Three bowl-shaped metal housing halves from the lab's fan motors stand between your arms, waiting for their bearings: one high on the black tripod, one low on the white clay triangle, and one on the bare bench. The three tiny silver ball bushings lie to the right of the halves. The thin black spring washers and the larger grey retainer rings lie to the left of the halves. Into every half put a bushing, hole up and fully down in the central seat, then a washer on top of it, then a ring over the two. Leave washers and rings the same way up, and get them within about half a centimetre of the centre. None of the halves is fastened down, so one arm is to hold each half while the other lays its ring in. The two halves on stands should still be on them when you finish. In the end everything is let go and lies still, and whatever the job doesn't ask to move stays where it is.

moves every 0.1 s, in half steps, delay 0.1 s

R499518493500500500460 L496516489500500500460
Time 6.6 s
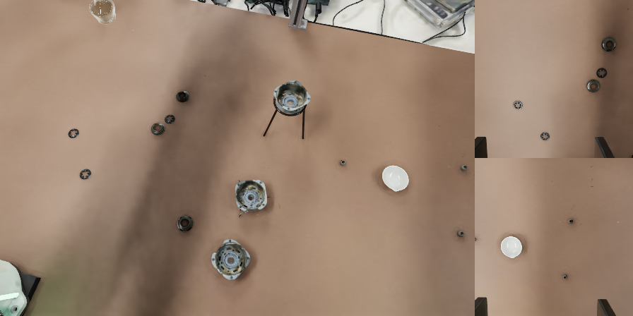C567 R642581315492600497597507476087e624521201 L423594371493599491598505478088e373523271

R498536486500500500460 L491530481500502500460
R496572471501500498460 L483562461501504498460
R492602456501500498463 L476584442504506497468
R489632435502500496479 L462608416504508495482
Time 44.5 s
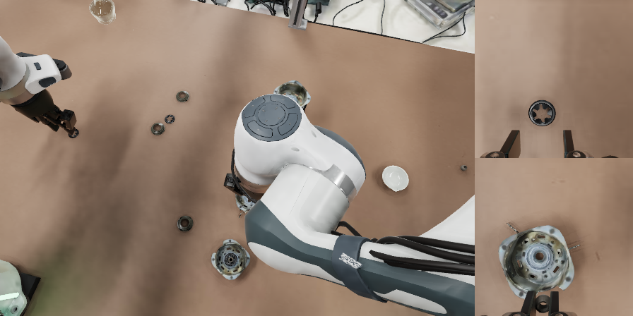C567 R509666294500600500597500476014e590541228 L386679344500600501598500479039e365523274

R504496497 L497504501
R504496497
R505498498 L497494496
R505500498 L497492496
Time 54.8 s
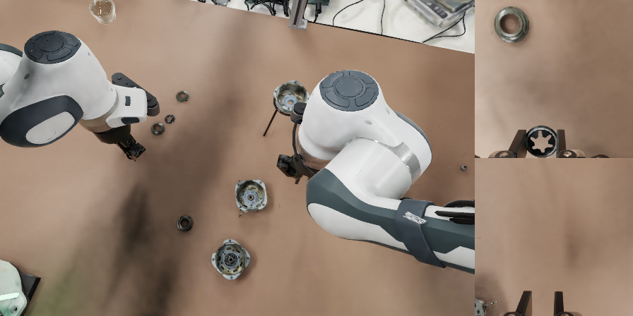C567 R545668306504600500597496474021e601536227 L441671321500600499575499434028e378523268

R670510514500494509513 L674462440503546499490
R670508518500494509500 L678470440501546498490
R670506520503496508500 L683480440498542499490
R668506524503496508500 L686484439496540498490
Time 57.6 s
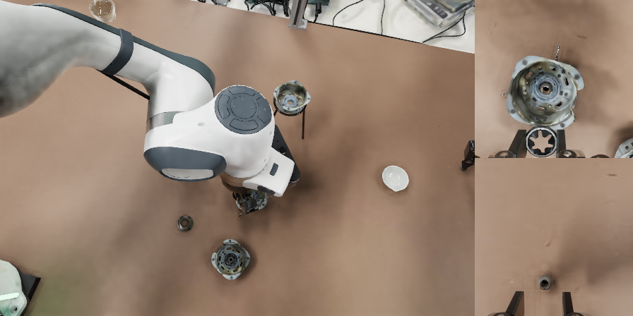C567 R649681320500600500597500477034e635538231 L501668297499600500536500407028e401539284

R502496496 L494498499
R502496496 L495500497
R502496496 L496500498
R500496496
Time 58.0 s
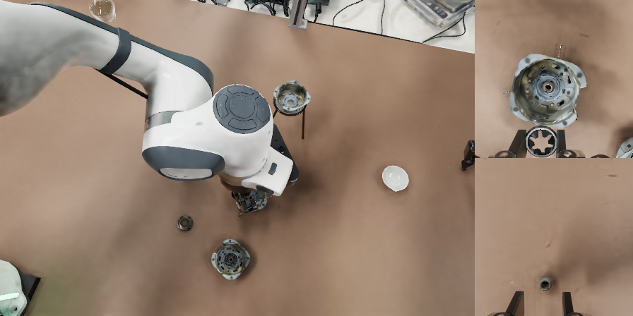C567 R650681320500600500597500477034e635538231 L500668297499600500536500407028e401538283

R500496496
R500496496
R499496497
R500496496
R500496496
R500496496
R500498496
R498500495
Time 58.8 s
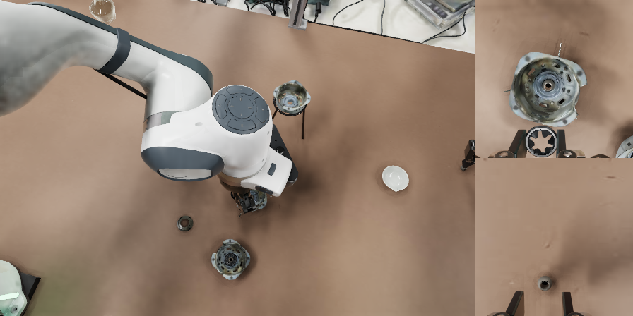C567 R650680320500600500597500477034e635538231 L500668297499600500536500407028e400538283

R498500495
R498500495
hold
hold
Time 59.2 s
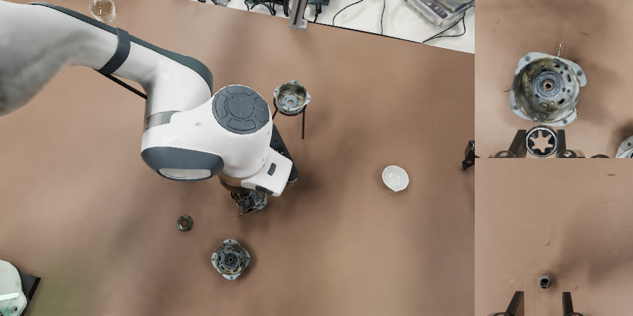C567 R650680319500600500597500477034e635538231 L500668297499600500536500407028e400538283

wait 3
L513506501
L523512507
L537526511
L550540515
L553560514
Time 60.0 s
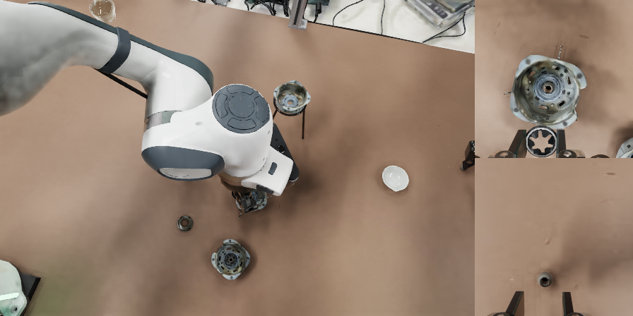C567 R650680319500600500597500477034e635538231 L501668298500600501536501407028e402540284

L552578511
L545584508
L537582506
L531568506
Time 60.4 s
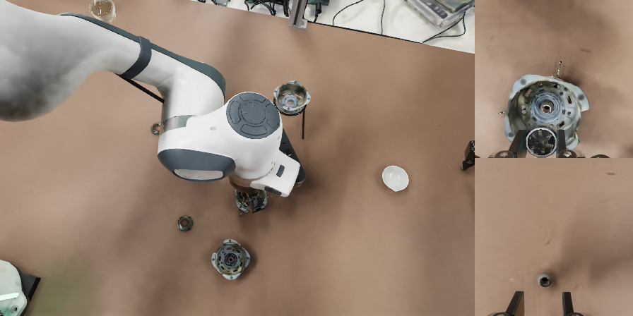C567 R650680319500600500597500477034e635538231 L505676299500600500536500407028e406544287

L526554506
L523538507
L521526508
R501510507 L519520507
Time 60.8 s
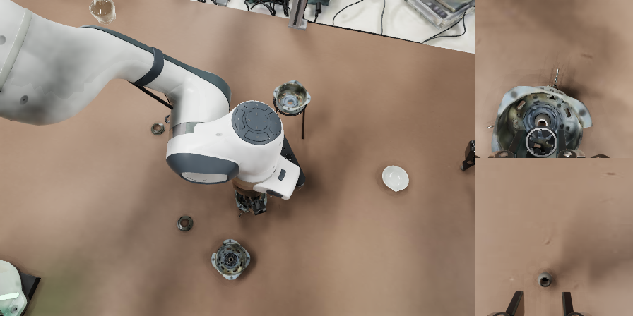C567 R650680319500600500597500477034e635538231 L506681299500600499536499407028e408548289

R504518515 L517520506
R504518515 L517520506
R504526515 L514520502
R505532518 L511518501
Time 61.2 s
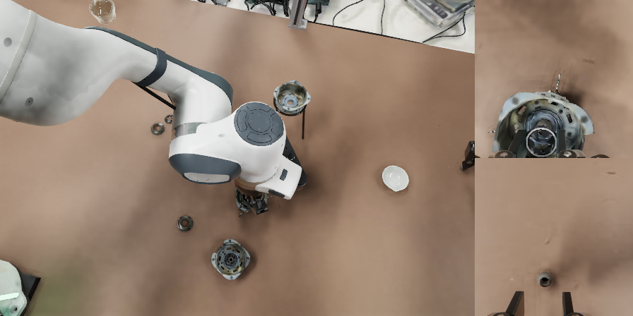C567 R649681319500600499597500477034e635538231 L508683300500600500536500407028e410550289

R504536520 L506512501
R505536522 L501504503
R507536523 L496498503
R508536521 L495494502
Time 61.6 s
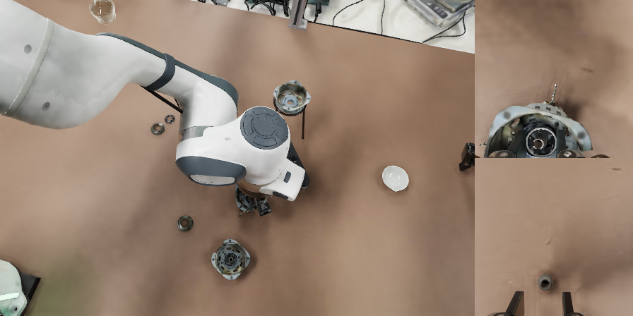C567 R649684319499600499597501477034e635540233 L509684300500600499537500407028e411552290

R509530519 L493494501
R507526519 L493494501
R509522518 L493496501
R509518518 L493496501
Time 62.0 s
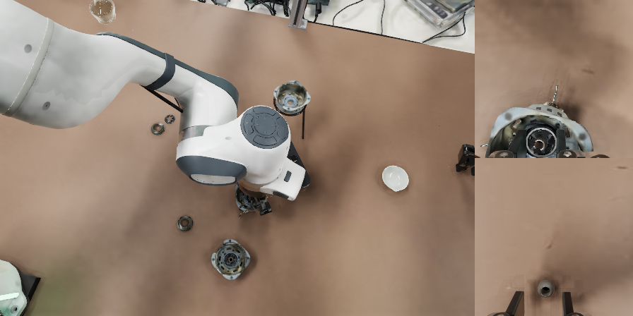C567 R649686319499600499597501477034e636541234 L509684300500600500537500407028e411552290

R509516518 L494496499
R509514518 L496494500
R509514518 L496494500
R508514515 L496494500
